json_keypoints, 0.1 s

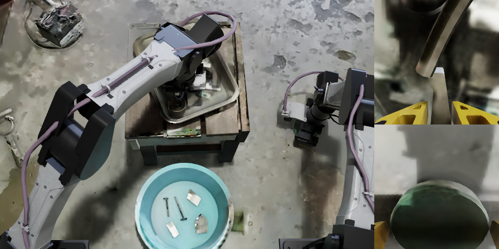R 400 -401 22, -2 -1 -100, 95 -32 -2, 94. L 397 2 358, 17 1 -99, 0 -100 -1, 19. Camera 16 -4 1201, 32 0 -95, -1 -100 0
{"right": {"points": [401.9, -400.5, 141.6, 346.0, -383.0, 22.5, 453.5, -419.5, 20.8]}, "left": {"points": [377.1, 1.2, 476.7, 397.2, -17.7, 358.3, 397.1, 21.4, 358.5]}}

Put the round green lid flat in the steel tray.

{"right": {"points": [401.7, -400.2, 140.3, 345.3, -382.6, 21.3, 453.3, -419.1, 19.4]}, "left": {"points": [377.4, 0.7, 472.3, 396.7, -8.2, 353.8, 396.6, 11.8, 354.0]}}
